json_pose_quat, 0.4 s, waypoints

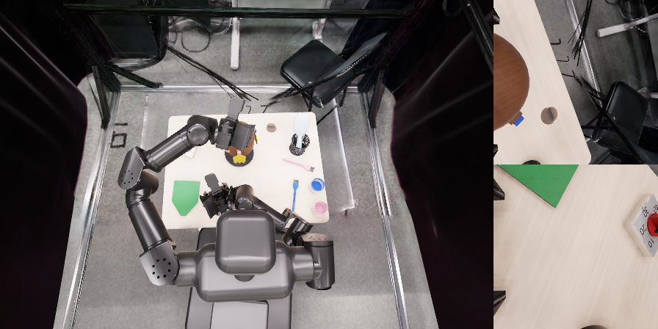R 350 134 13, 55 26 -79, 43 -90 0, 84. L 549 2 281, 59 -25 -76, -40 -92 0, 105. Camera 25 1 1270, 33 -2 -94, -4 -100 1
{"right": {"position": [0.350, 0.134, 0.013], "rotation": [0.070, -0.923, -0.208, -0.316], "gripper": 0.084}, "left": {"position": [0.549, 0.002, 0.281], "rotation": [0.069, 0.919, -0.191, 0.337], "gripper": 0.105}}

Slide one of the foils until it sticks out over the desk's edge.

{"right": {"position": [0.351, 0.133, 0.008], "rotation": [0.069, -0.924, -0.204, -0.317], "gripper": 0.083}}
